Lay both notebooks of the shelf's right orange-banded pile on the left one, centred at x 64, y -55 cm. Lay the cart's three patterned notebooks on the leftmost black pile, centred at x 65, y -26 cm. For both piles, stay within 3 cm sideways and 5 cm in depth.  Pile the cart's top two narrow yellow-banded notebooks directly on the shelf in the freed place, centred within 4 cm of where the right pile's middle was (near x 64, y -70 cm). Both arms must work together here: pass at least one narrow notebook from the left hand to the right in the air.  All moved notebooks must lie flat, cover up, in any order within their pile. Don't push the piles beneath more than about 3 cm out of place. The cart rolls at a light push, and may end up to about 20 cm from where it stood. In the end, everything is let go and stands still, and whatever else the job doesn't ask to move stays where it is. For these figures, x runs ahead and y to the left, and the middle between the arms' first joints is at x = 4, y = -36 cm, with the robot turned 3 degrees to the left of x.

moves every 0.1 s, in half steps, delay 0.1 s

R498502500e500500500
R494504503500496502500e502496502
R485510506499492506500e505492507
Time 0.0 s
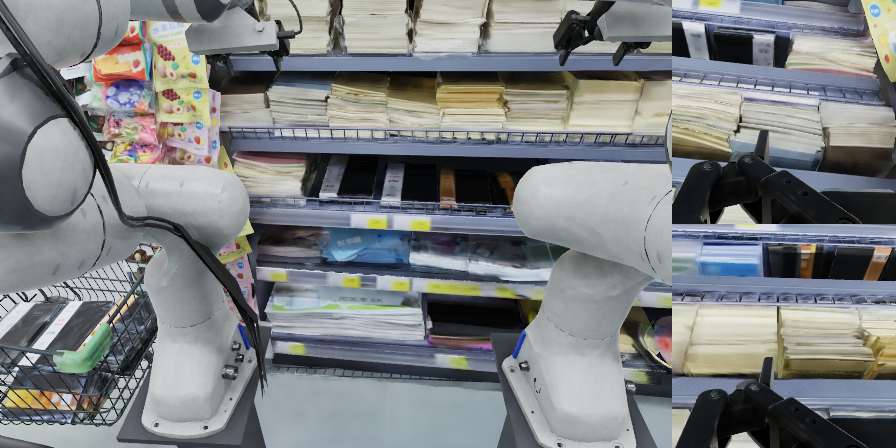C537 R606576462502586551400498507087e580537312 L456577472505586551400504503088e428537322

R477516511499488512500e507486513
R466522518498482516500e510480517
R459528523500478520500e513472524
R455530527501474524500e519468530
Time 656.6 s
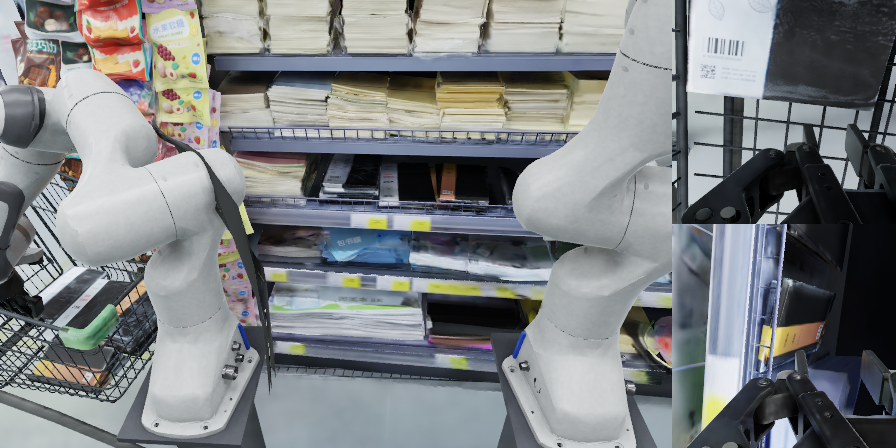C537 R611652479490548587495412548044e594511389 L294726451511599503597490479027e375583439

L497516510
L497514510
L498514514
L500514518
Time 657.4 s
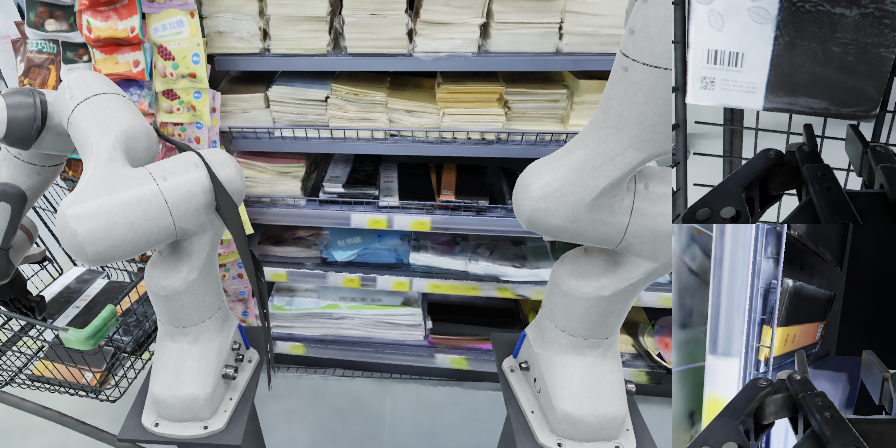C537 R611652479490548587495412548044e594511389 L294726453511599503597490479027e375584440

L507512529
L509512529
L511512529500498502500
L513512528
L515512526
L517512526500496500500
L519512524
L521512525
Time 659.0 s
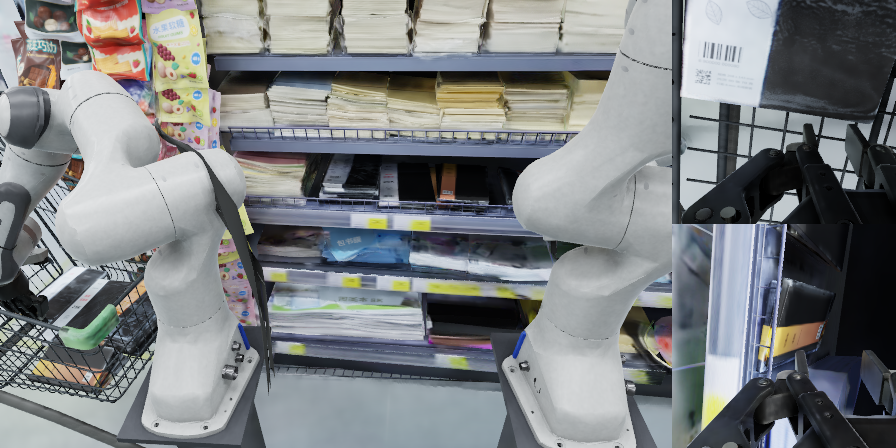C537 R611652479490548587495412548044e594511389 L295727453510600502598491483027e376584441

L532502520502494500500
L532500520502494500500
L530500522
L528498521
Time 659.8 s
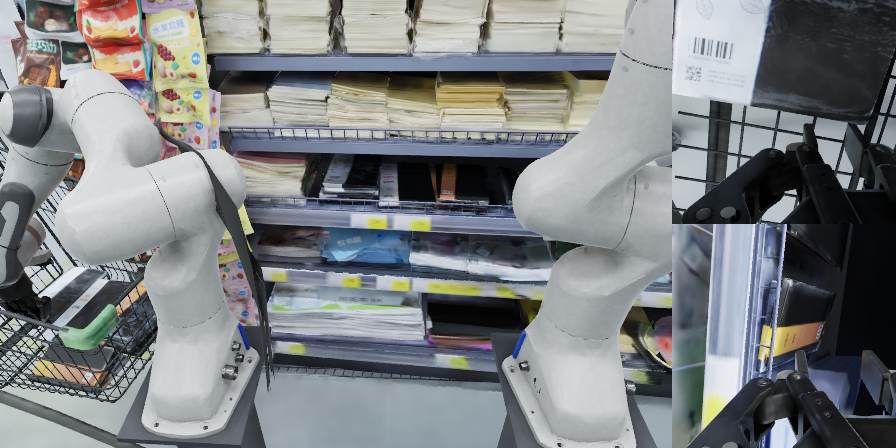C537 R611652479490548587495412548044e594511389 L296728452509600501599491486027e377584442

L521496525
L519496526
L517496526
L517496526
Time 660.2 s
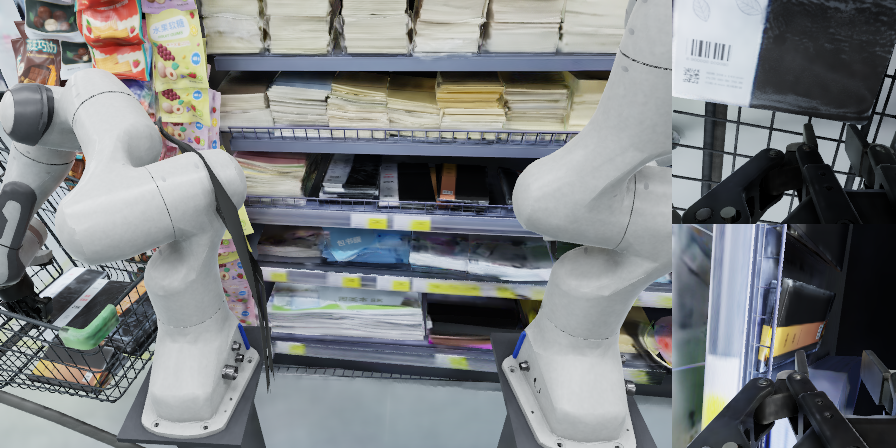C537 R611652479490548587495412548044e594511389 L297728452509600500599491486027e378584442

L515496526506498499500
L513496528506498499500
L513496528506500499500
L513496528506500499500
L513496528
L513496528
L513496528
L511496529
L511494529
L511492529
L511490529
L511490529
L511488529
L511486529
L511484529
L509484529
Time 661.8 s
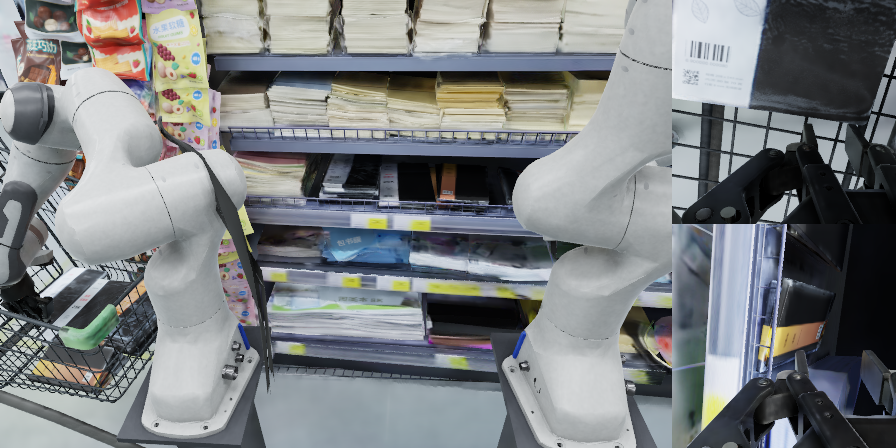C537 R611652479490548587495412548044e594511389 L298728451509600500599491486027e378583442

L508484531
L508484531
L508486531
L508486531
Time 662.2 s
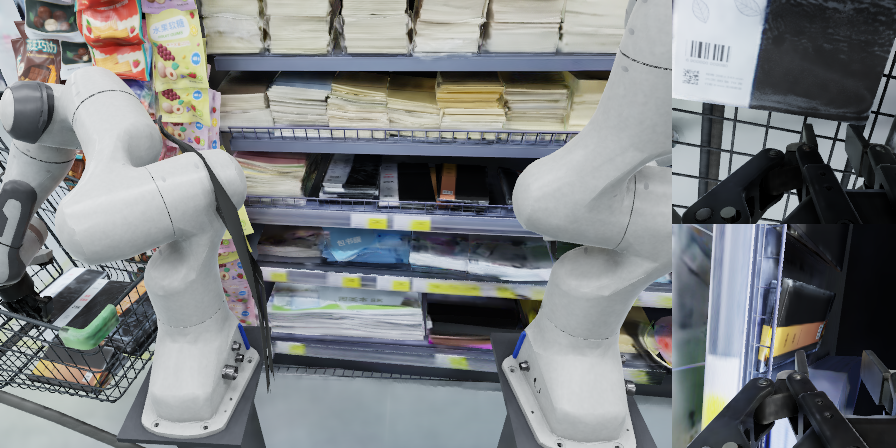C537 R611652479490548587495412548044e594511389 L298727451509600500599491486027e378583442

L508488531
L508488531
L508488531
L508488531
L508488531
L508488531
L508488531
L508488531
L508488531
L508488531
L509486529
L509484529506498499500
L509482529
L508482531
L508480531
L508480531
L508480531
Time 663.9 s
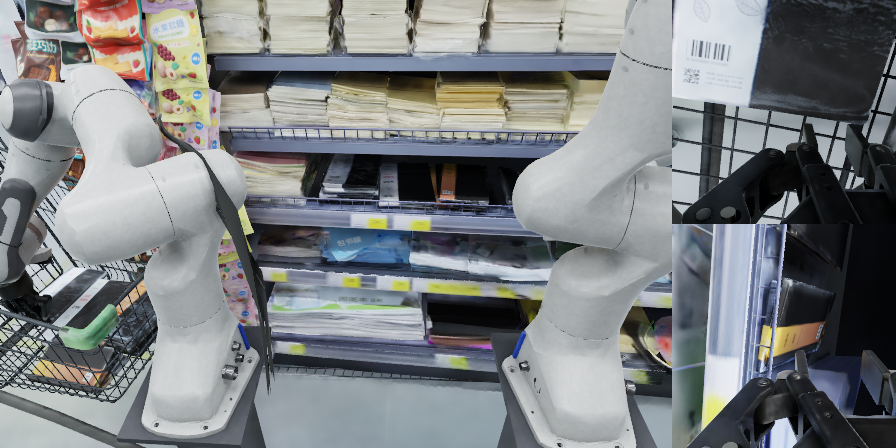C537 R611652479490548587495412548044e594511389 L298726452509600501599491487027e378582442

L508480531
L509480529
L509482529
L509482529504500498505
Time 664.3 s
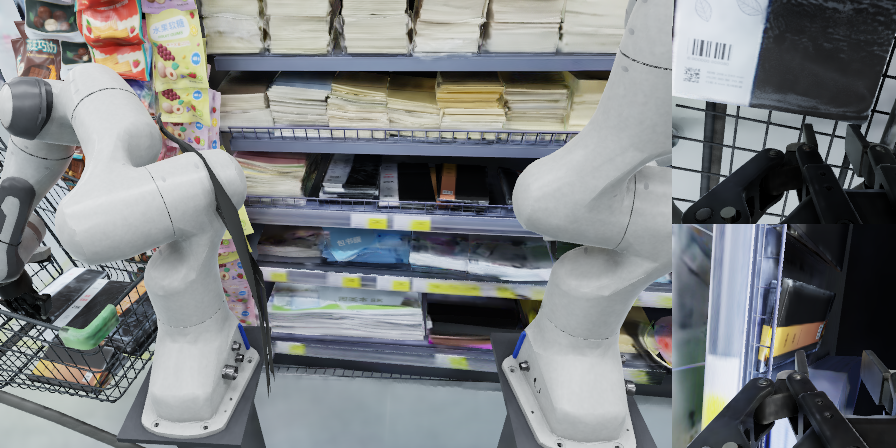C537 R611652479490548587495412548044e594511389 L298725452509600501599491487027e378581442

L509482529504500498505
L509482529504502498506
L509484529
L509484529
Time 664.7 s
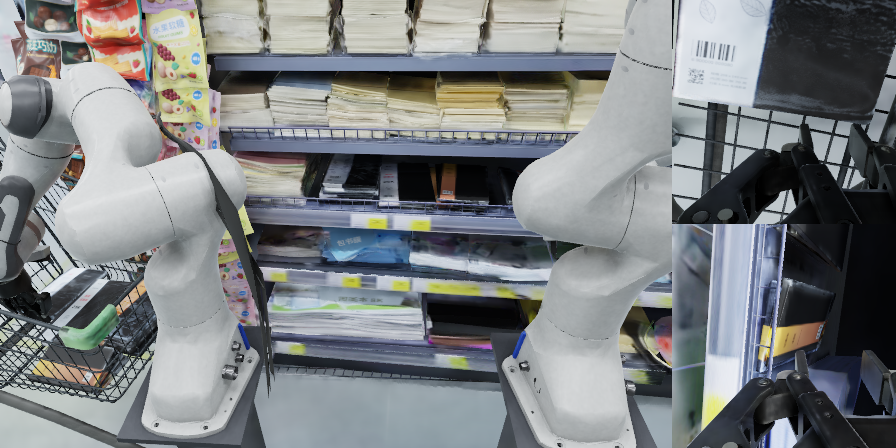C537 R611652479490548587495412548044e594511389 L297724452509600501599491487034e378580442

L509486529
L509486529
L509486529
L509486527
L509486527
L509486527
L509488527
L509488527
L509488527
L509488527
L509488527
L509488527
L509488527
L509488527
L509488529504508498500
L509488529504512498500
L508488531504518496500
L508488531504522496500
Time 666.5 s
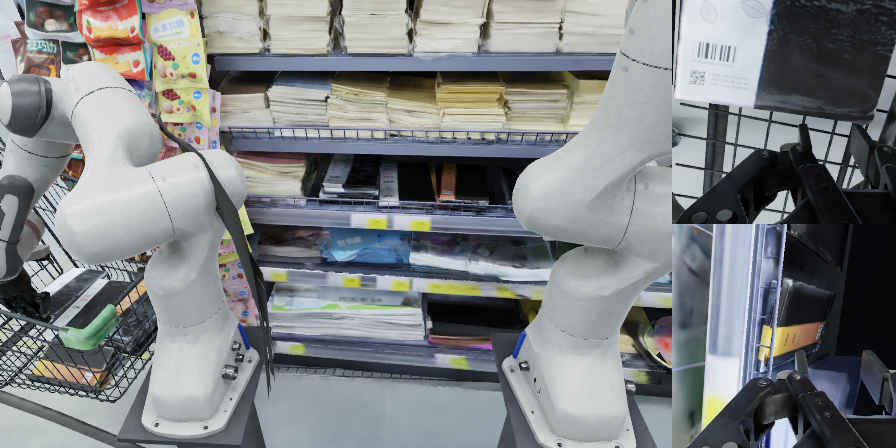C537 R611652479490548587495412548044e594511389 L297724452509600501599491486035e378580442

L506488531506526497500
L506490533506526497500
L506492531507526495500
L505492529507524495500
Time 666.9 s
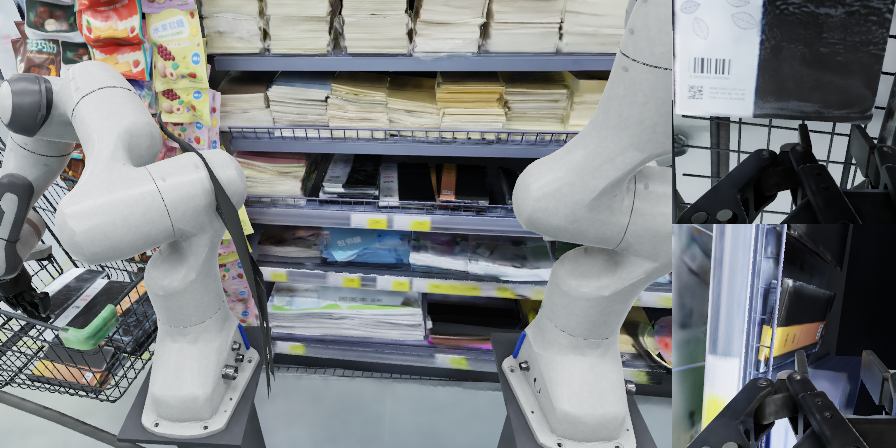C537 R611652479490548587495412548044e594511389 L298723452509600500597491478035e379580442

L503492527509524495500
L501492524509524495500
L501494524509526495500
L501494524509526495500
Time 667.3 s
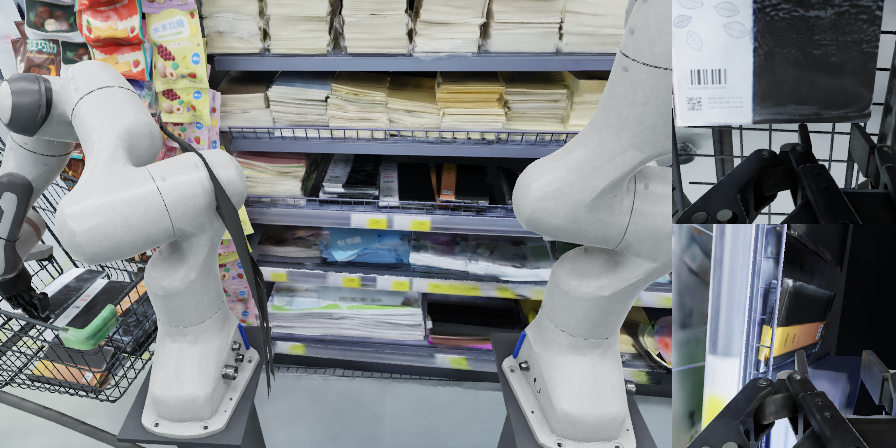C537 R611652479490548587495412548044e594511389 L298723452509600500595491470035e378579442

L501496524509522495500
L501496526509516495500
L503496527509512495500
L503496527507512495500
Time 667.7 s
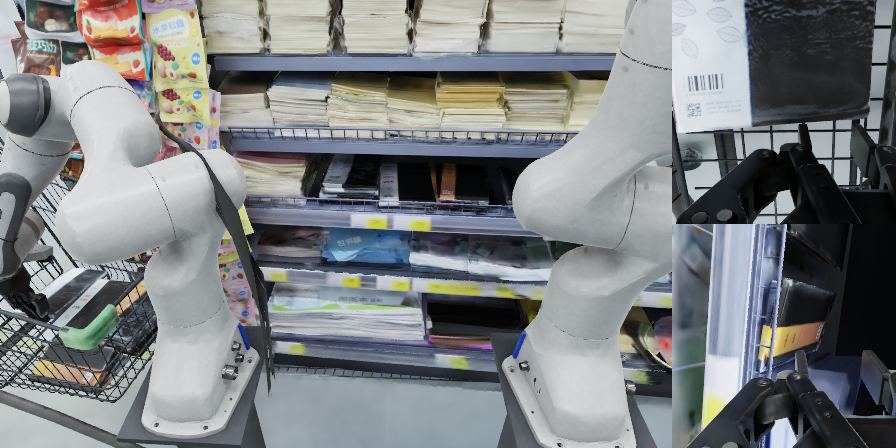C537 R611652479490548587495412548044e594511389 L297723452509600500593491465035e378579442

L503496527507512495500
L503496527507510495500
L503496527507510495500
L503496527507510495500
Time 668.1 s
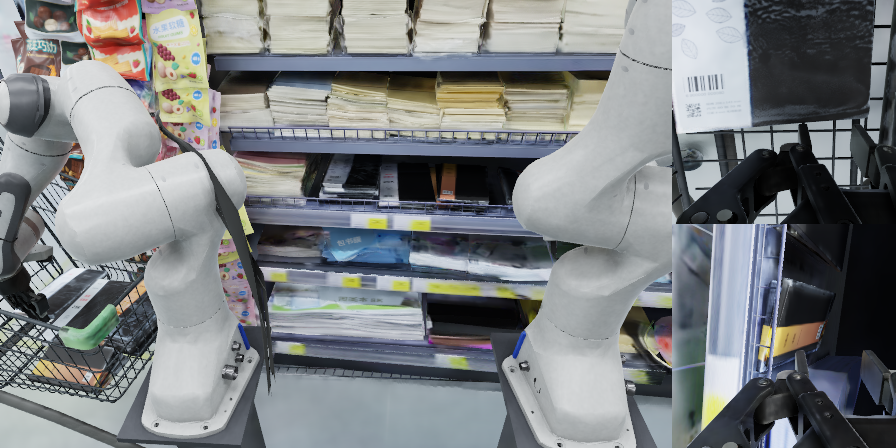C537 R611652479490548587495412548044e594511389 L297723452509600500593491465035e378579442

L503496527507510495500
L503496527507510495500
L503496527507510495500
L503496527507510495500
L503496527507510495500
L503494529507510495500
L505494529507510495500
L504492531507510495500
L504492531507510495500
L504492531507510495500
L504492531509510495500
L506492531509510495500
L506494531507508495500
L506494531507510495500
L506494531507510495500
L506494531507510495494
L506494531507510495494
L506494531507508495495
L508494531507508495500
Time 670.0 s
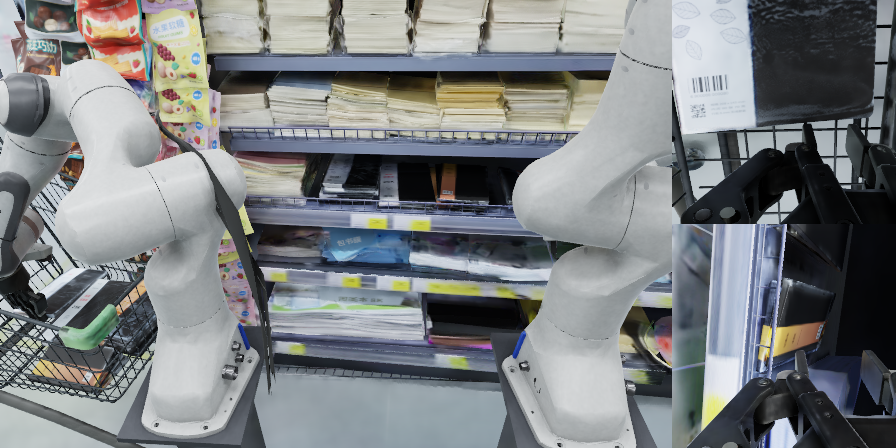C537 R611652479490548587495412548044e594511389 L297722452509600500593492464028e378579441

L508494531507508495500
L508494531507508495500
L508494531507508495500
L508494531507508495500
L508494531507508495500
L508494531507508495500
L508494531507508495500
L508494531507508495500
L508494531507508495500
L508494531507508495500
L508494531507508495500
L508494531509508495500
L508494531512508497500
L508494531514508500500
L508494531516508500500
L511494529516506502500
L511492529516506502500
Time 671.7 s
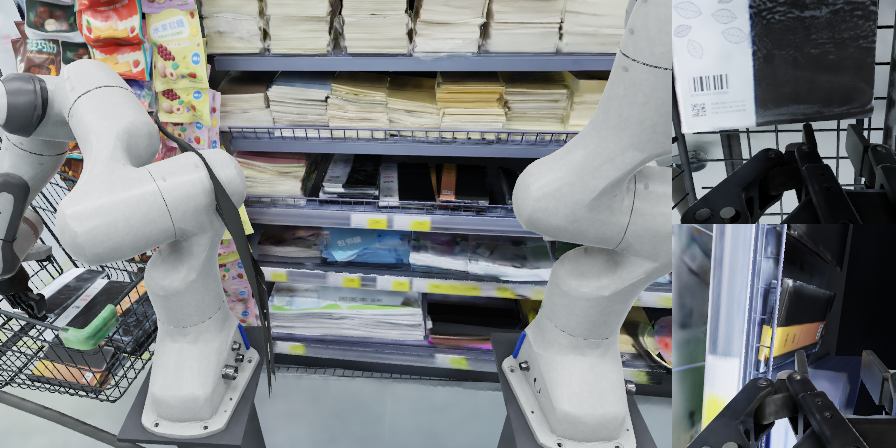C537 R611652479490548587495412548044e594511389 L296722452508600501593493464028e377578441

L513492528516506502500
L513492528516506502500
L513492528516506504500
L513492528516508504500
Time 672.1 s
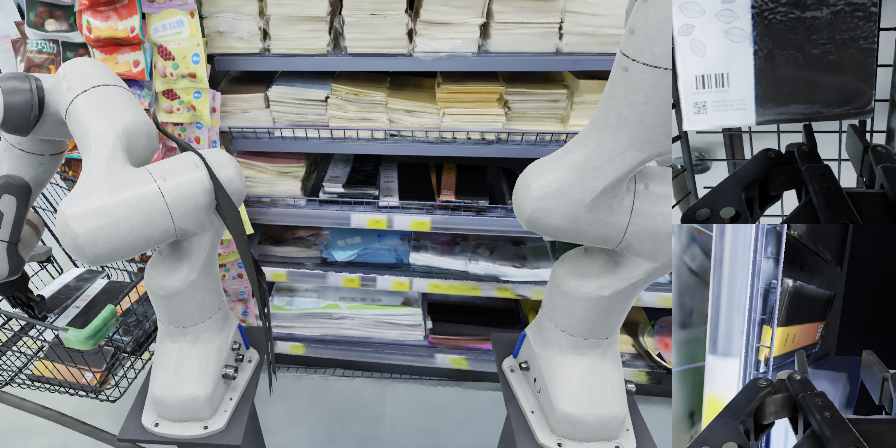C537 R611652479490548587495412548044e594511389 L296723453506600505594496465028e377577440

L513490528516508504500
L513490528516508504500
L513490528516506502500
L515490528516506502500
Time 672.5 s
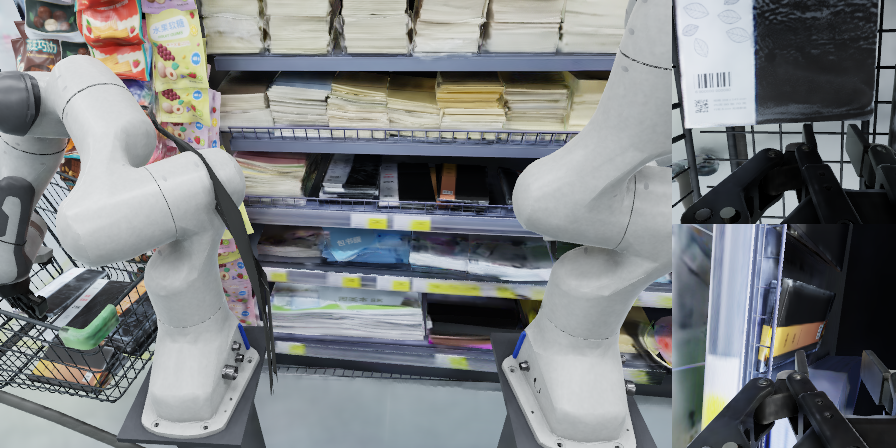C537 R611652479490548587495412548044e594511389 L296723453503600509594500465028e376576439

L515490528516506502500
L513490526516508504500
L513490526516508504500
L515490526516508504500
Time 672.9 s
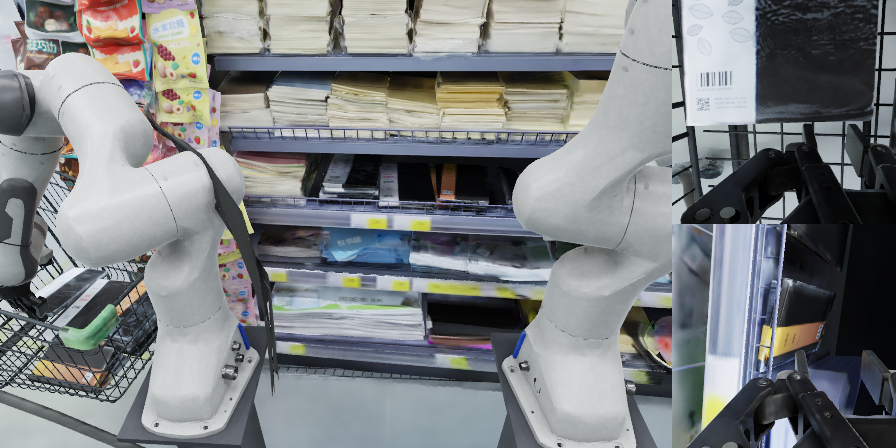C537 R611652479490548587495412548044e594511389 L296722453500599513594504466028e375574438

L515492526514508504500
L515492526514508504500
L513492526512508501500
L513492526510508501500
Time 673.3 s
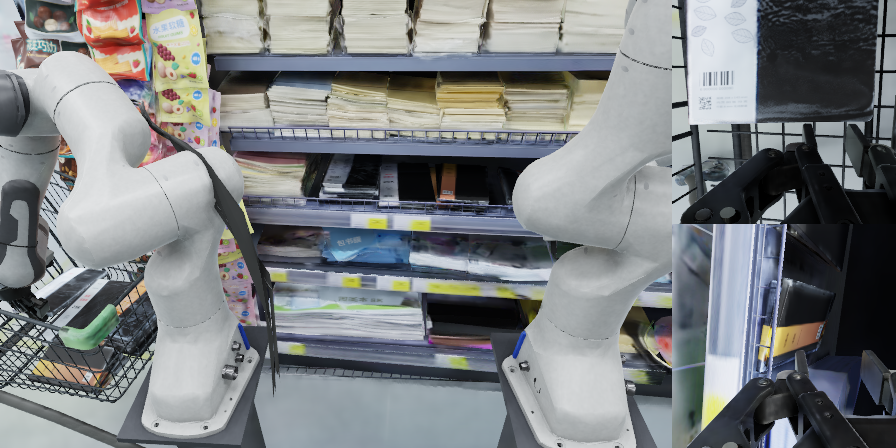C537 R611652479490548587495412548044e594511389 L296722453498599516594508467028e374573436

L513492526508508499500
L513492526508508499500
L513492526508508499500
L513492526508508499500
L513494526508510499500
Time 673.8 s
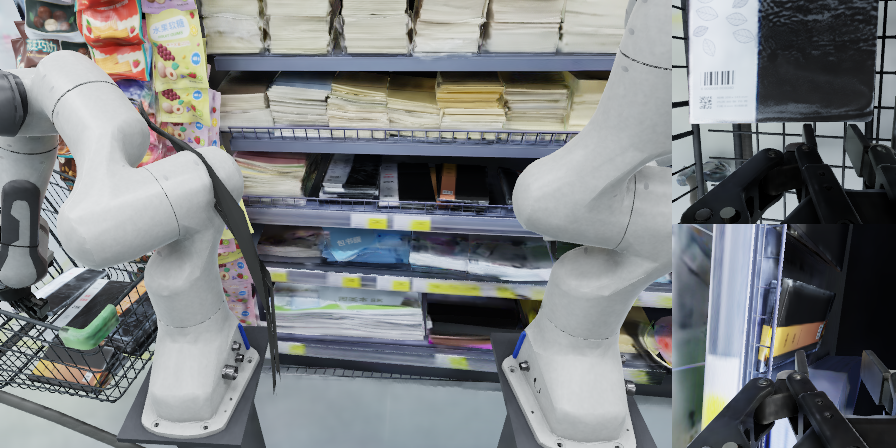C537 R611652479490548587495412548044e594511389 L296722453497598517594508468028e374572436

L513494526506510499500
L513494526506510499500
L513494526506510499500
L513494526506510499500
L513494526506510499500
L513494524506510499500
L515494526508510501500
L515494526512512501500
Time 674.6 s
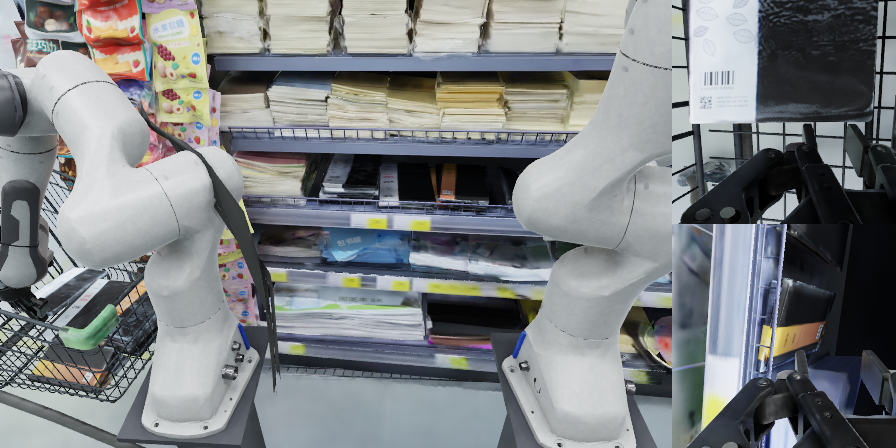C537 R611652479490548587495412548044e594511389 L296722453497598517594509467028e374572435

L515494526514514504500
L517494528514516504500
L517494528514516504500
L517494526514516504500
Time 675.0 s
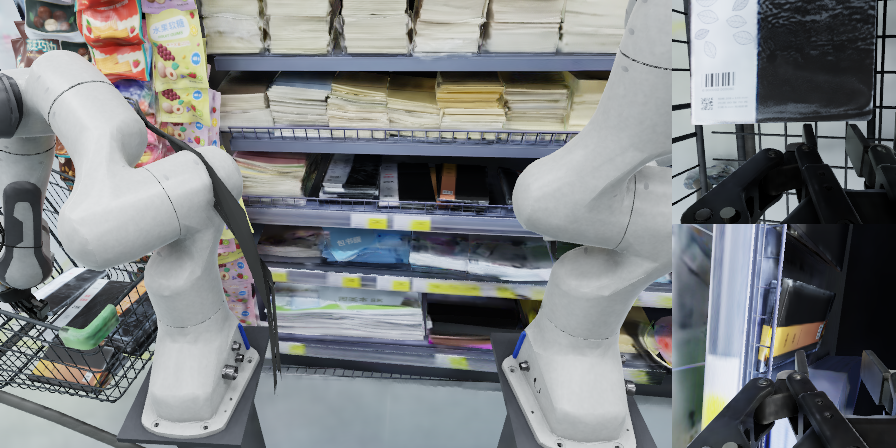C537 R611652479490548587495412548044e594511389 L296722453495598520593512466028e373572434

L517494528514514502500
L517494528514512502500
L517494528514510504500
L517494528514508504500
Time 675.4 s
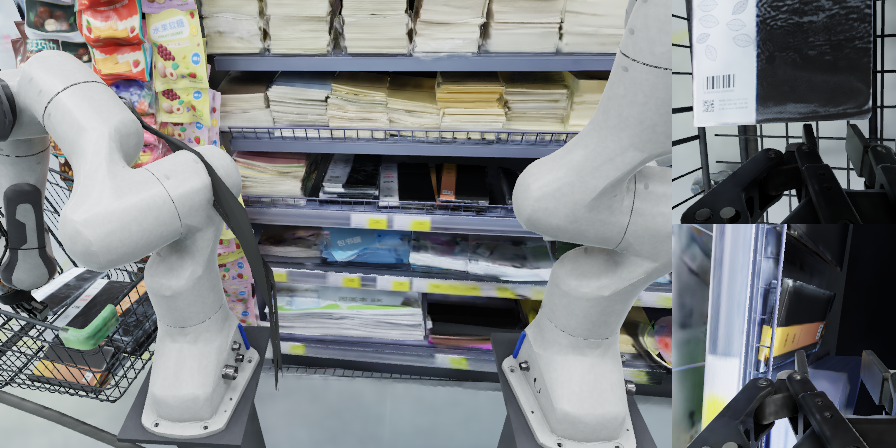C537 R611652479490548587495412548044e594511389 L296722453493597523592515465028e371571432

L517492528514508504500
L517492528514508504500
L517492528514508504500
L517492528514508504500
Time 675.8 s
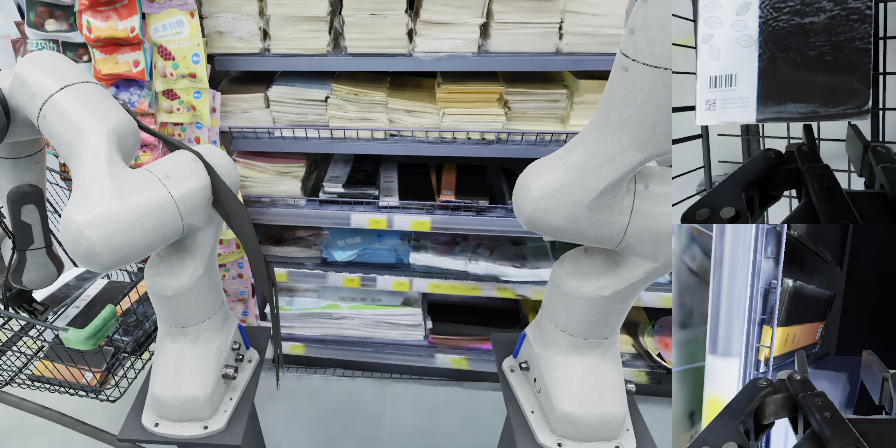C537 R611652479490548587495412548044e594511389 L296722453491596526592518466028e370571430

L517494528514508504500
L517494528514508504500
L517494528511508505500
L517494528511508505500
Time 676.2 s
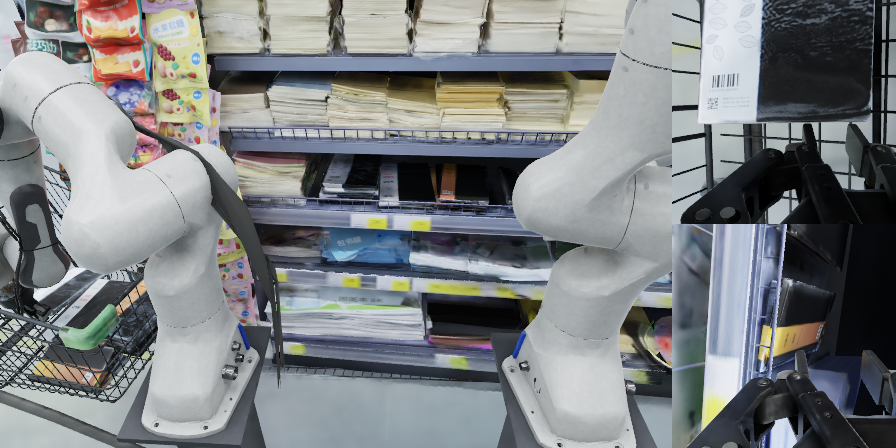C537 R611652479490548587495412548044e594511389 L296722453488594530592522468028e368570427

L517494528511508505500
L517494528512508503500
L515494528514508504500
L515494528514508504500
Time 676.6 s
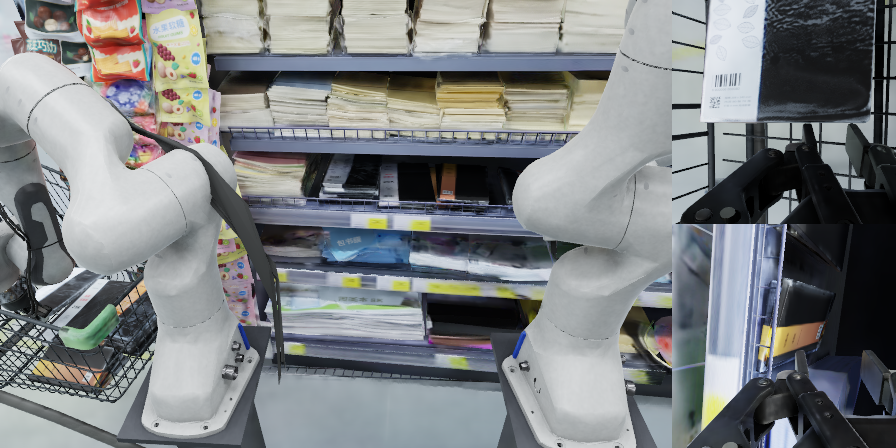C537 R611652479490548587495412548044e594511389 L296722454485593533592526470028e367570425

L515494530513508506500
L515494530511508505500
L513494530509508505500
L513496530508510503500
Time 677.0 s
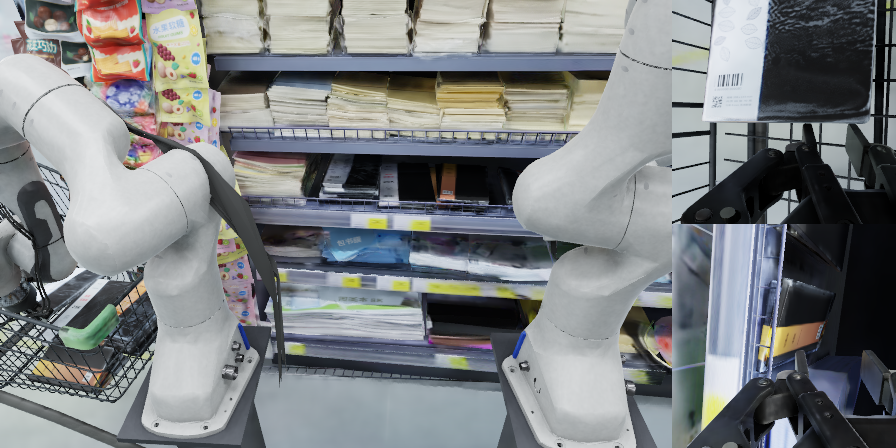C537 R611652479490548587495412548044e594511389 L297722454482592536592529472028e366569423

L513496530506510501500
L513496530506510501500
L513496530506510501500
L513496530506510501500
L513496530506510501500
L513496530506510501500
L513496530506510501500
L513496530506510501500
L513496530506510501500
L513496530506510501500
L513496530506510501500
L513496530506506503500
L513496530506502503500
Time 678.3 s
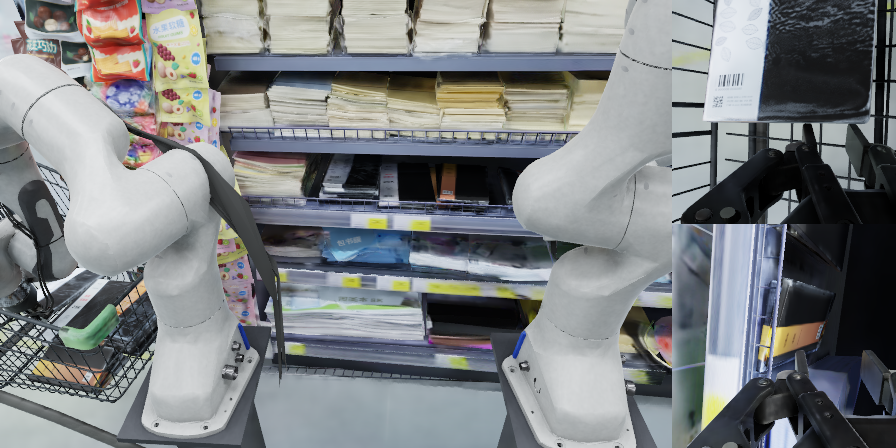C537 R611652479490548587495412548044e594511389 L297722454482591536592529473028e365569422

L514496532506498503500
L512496532506498503500
L512496532504498504500
L510494531504496504500
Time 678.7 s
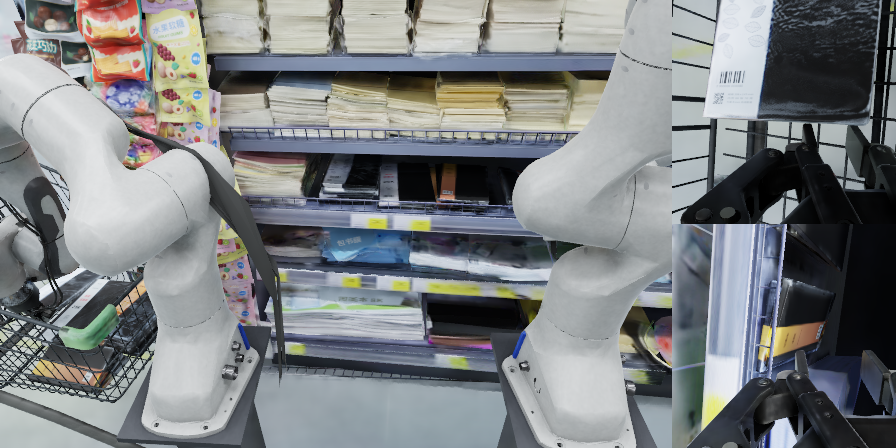C537 R611652479490548587495412548044e594511389 L297722453479591536592530477028e366569423

L508494531504494504500
L504492533505494505500
L502492532504492504500
L500492532504492504500
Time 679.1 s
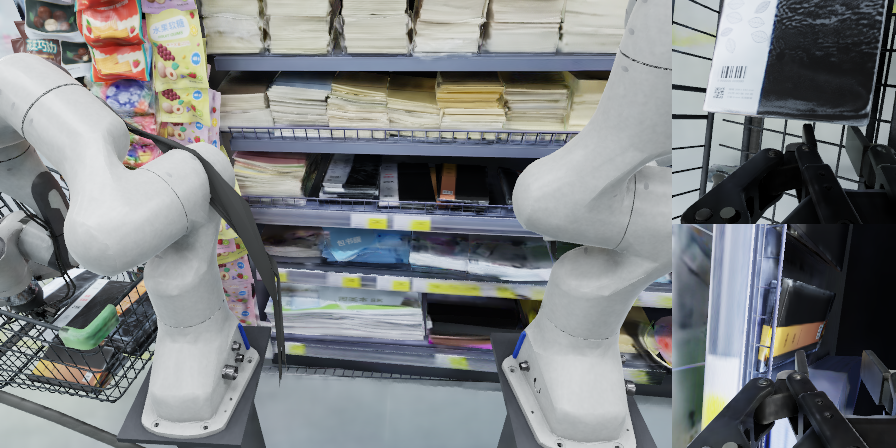C537 R611652479490548587495412548044e594511389 L299722453476591534594531484028e366569423

L498494534504498504500
L498496534504502504500
L496498536504506504500
L496498536504506504500
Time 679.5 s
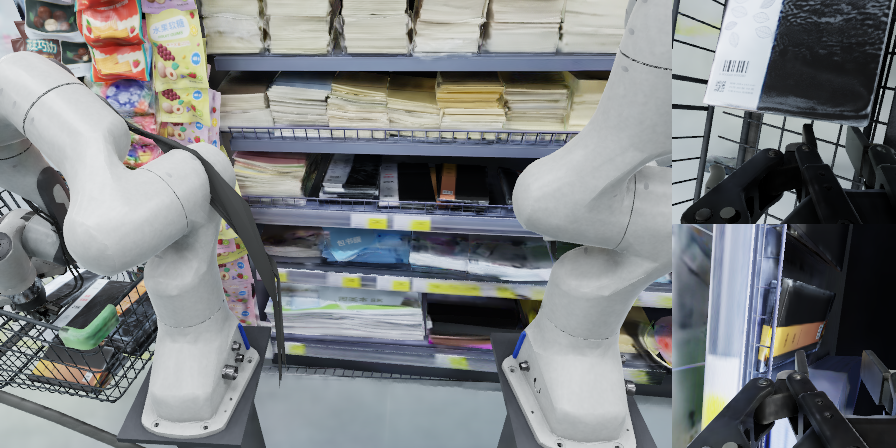C537 R611652479490548587495412548044e594511389 L299721453474591532594531488028e366568424

L496498536504508504500
L496498536504508504500
L496498536504508504500
L496498536504508504500
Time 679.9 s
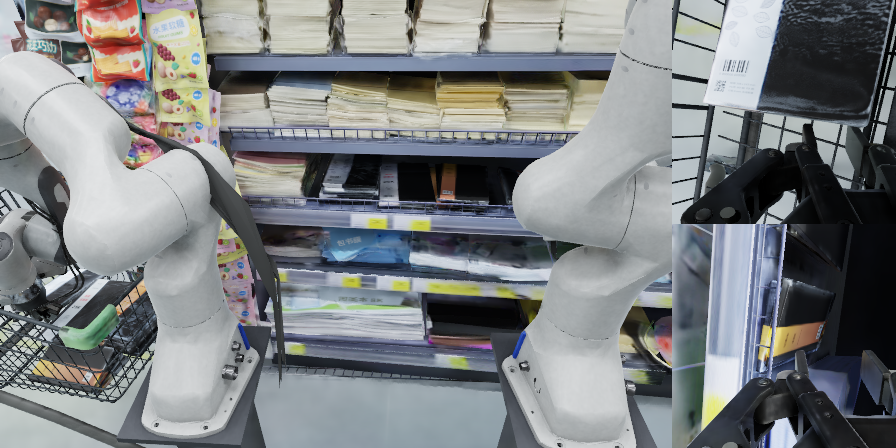C537 R611652479490548587495412548044e594511389 L299721453473591532594532489028e367568424

L496498536504508504500
L496498536504508502500
L496498536504508502500
L496498536504508502500
L496498536504508502500
L494496536506508503505
L494494536506508501505
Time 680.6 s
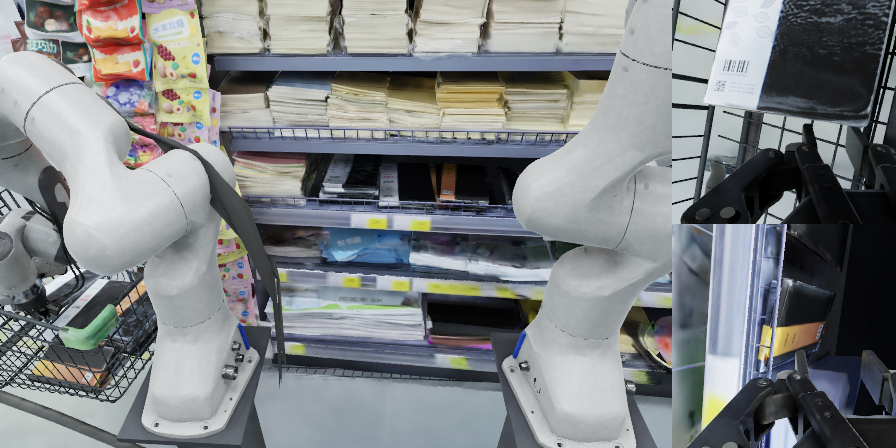C537 R611652479490548587495412548044e594511389 L299721453473591532594532489029e367568424

L492492537506508501506
L492492537506506499500
L492490535506504497500
L492490535508504497500
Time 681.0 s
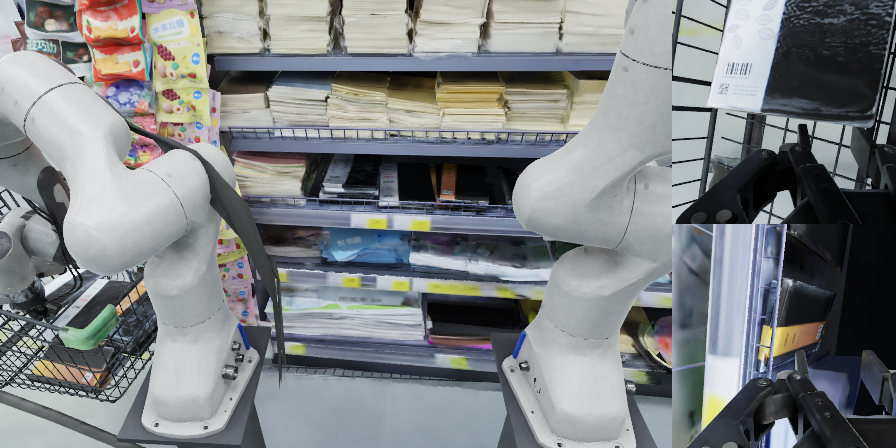C537 R611652479490548587495412548044e594511389 L299720453473591532594532487035e367568424

L492490535508502497500
L494488536508502497500
L494488534508502497507
L494488534509504495506
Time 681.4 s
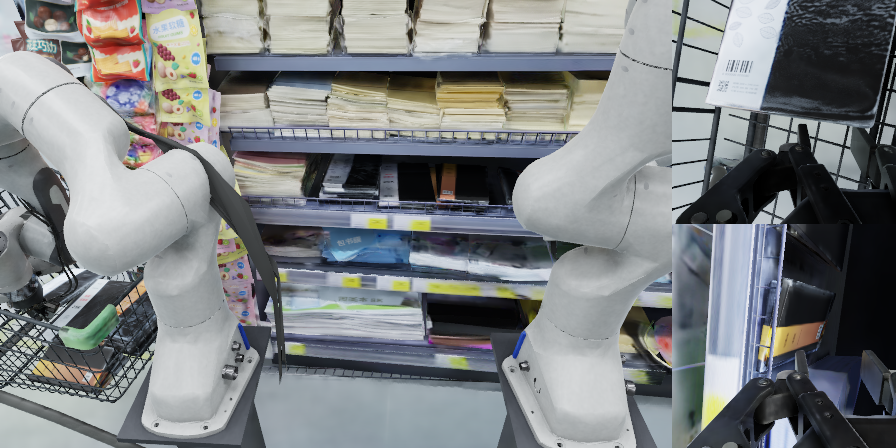C537 R611652479490548587495412548044e594511389 L298720453474591532594531488036e366568423

L496488534509504495507
L498488532509502495500
L500488530509502495505
L500488530509502495500
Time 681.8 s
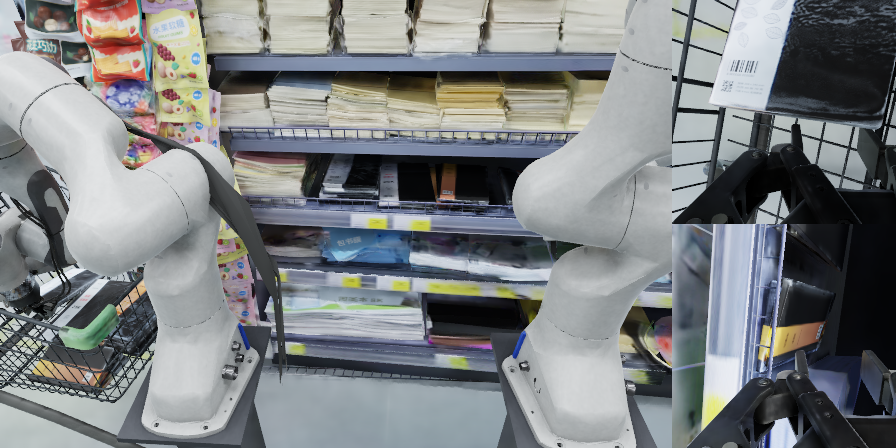C537 R611652479490548587495412548044e594511389 L297719454476591533595530488045e366568422

L500488530509502495500
L502488530509504495500
L502486530509504495500
L502486530509504495500
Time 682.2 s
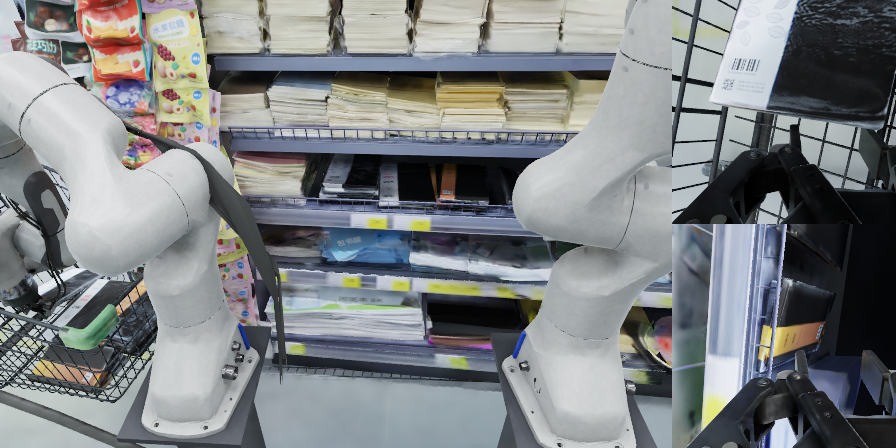C537 R611652479490548587495412548044e594511389 L296719454477591533595528489047e366567421

L502486530509502493507
L502486530509502493507
L503486529511502493507
L505488529511504493500
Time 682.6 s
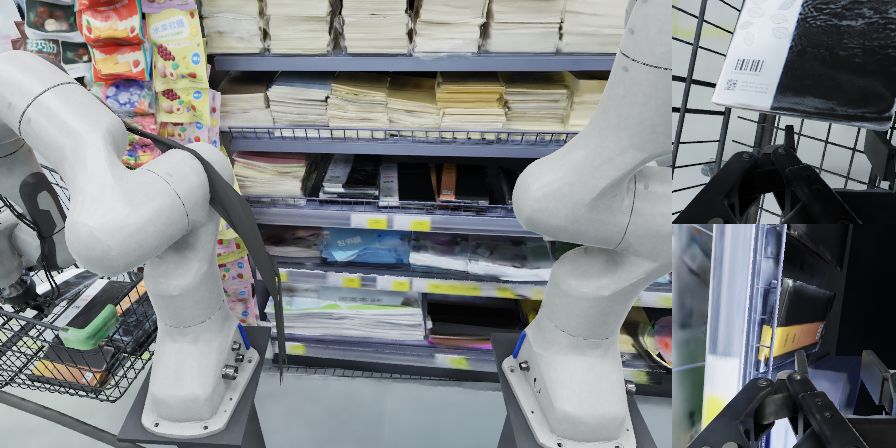C537 R611652479490548587495412548044e594511389 L295718454478592533596527489054e366567421

L505488529511504493500
L505490529511504493500
L505488529511502493505
L505490527511502493505
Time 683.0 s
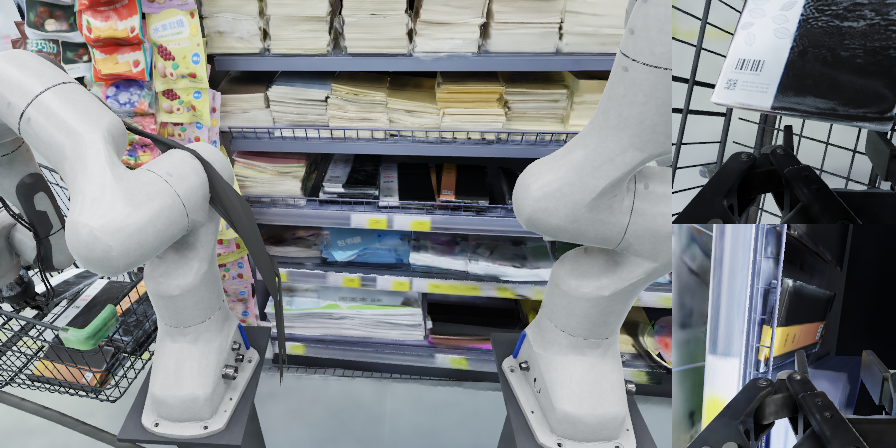C537 R611652479490548587495412548044e594511389 L295717455479592534596526490056e366566421

L505488527511504493506
L505490525509504491500
L504492521507504493500
L503492512507504495500
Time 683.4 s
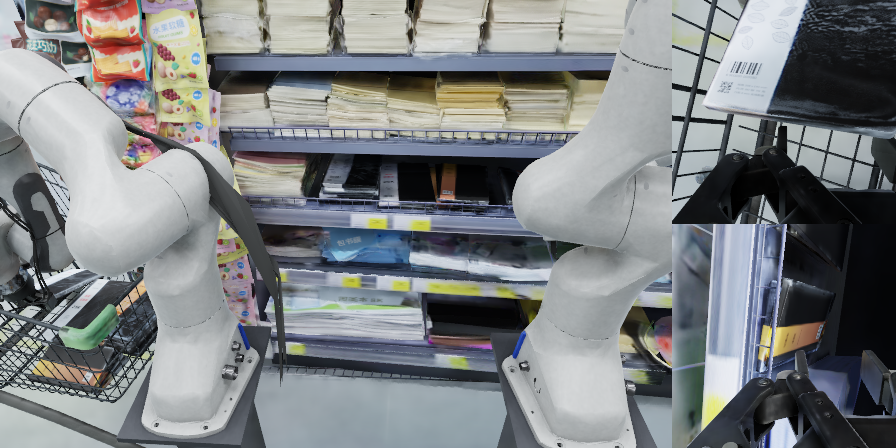C537 R611652479490548587495412548044e594511389 L295716457480591536597524491063e366566421

L503494508504504496500
L503496508504504496500
L503496508504504496500
L503498506
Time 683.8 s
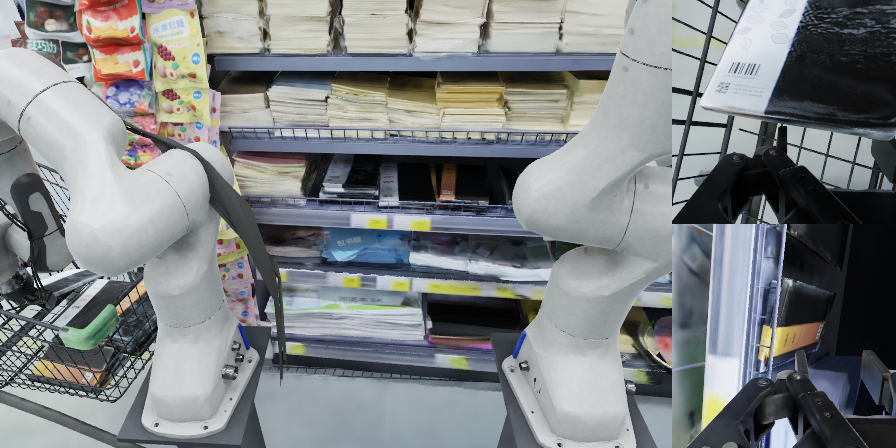C537 R611652479490548587495412548044e594511389 L295716457481591537597524491063e366565421

L503498506
L503500506
L502500504
L502500504
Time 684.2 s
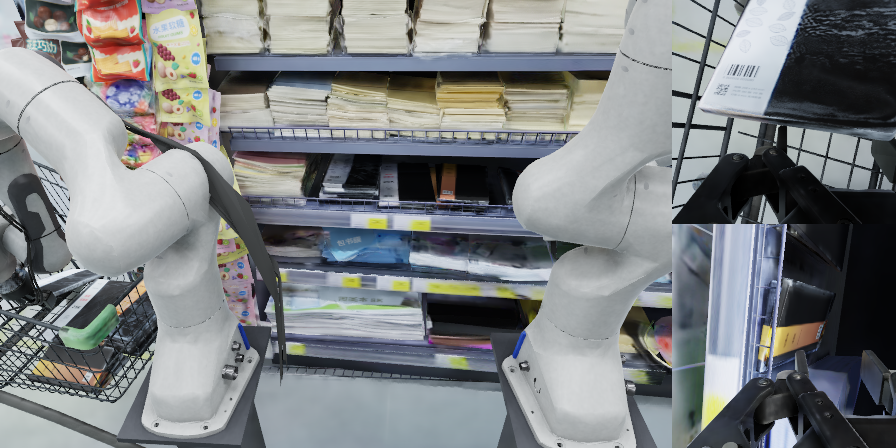C537 R611652479490548587495412548044e594511389 L295715458482591538597523490063e366565420

L502500504
L502500504
L502500504
L502500504
L502500504
L502500504
L502500504
L502502504
L502502504500502496500
L502502504
L502504504499502494500
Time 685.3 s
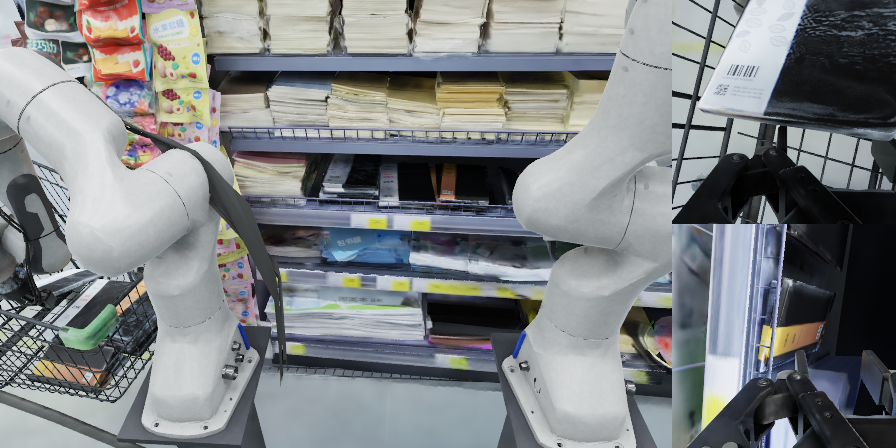C537 R611652479490548587495412548044e594511389 L295715458483591538597522490063e366565420

L502504504499502494500
L502504504499502494500
L502504504496502496500
L500504504496502496500
